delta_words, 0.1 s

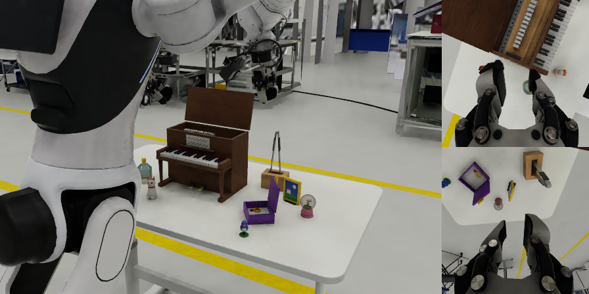R 132 246 1216, 14 99 7, 47 -13 87, 26. L -186 282 1380, 64 77 -6, -14 4 -99, 34. Camera 565, 0 31 95, 100 0 0

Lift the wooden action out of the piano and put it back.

R right 0 open 1 L right 8 down 5 near 1 tipaway 1 cw 1 tipleft 1 close 1
